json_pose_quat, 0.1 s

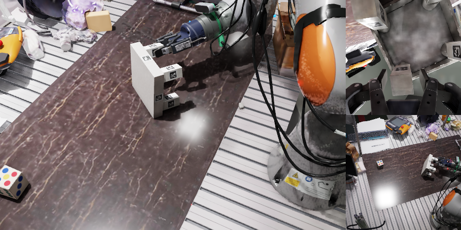R 516 -122 132, 55 83 -8, -74 53 42, 62. Camera 94 541 756, 31 -57 -76, -89 -45 -3
{"arm": {"position": [0.516, -0.122, 0.132], "rotation": [0.514, -0.201, 0.707, 0.442], "gripper": 0.062}}

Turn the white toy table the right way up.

{"arm": {"position": [0.517, -0.124, 0.138], "rotation": [0.428, -0.266, 0.765, 0.401]}}
